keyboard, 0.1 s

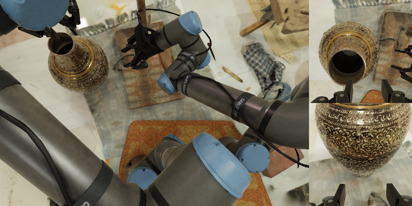R -51 734 289, -75 65 -14, -19 0 98, 61. L -194 485 255, 8 100 2, 93 -8 36, 45. Camera 932, 9 99 14, 100 -10 0

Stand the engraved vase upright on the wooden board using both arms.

R> a5 r1 s1 x1 L> a1 f7 w2 e1 x1
